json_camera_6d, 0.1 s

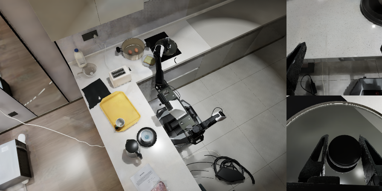R 282 -625 2316, 17 -55 82, 98 18 -8, 41. L 339 404 1740, -81 56 17, -44 -78 44, 100. Camera 1865, 0 -47 -88
{"right": {"position": [0.282, -0.625, 2.316], "rotation": [0.099, -0.816, -0.570, 0.981, 0.177, -0.083], "gripper": 0.041}, "left": {"position": [0.339, 0.404, 1.740], "rotation": [-0.373, -0.281, -0.884, -0.444, -0.783, 0.436], "gripper": 0.100}}

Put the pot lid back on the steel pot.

{"right": {"position": [0.280, -0.638, 2.300], "rotation": [0.081, -0.786, -0.613, 0.982, 0.167, -0.084], "gripper": 0.000}, "left": {"position": [0.339, 0.404, 1.740], "rotation": [-0.372, -0.282, -0.885, -0.444, -0.783, 0.436], "gripper": 0.101}}
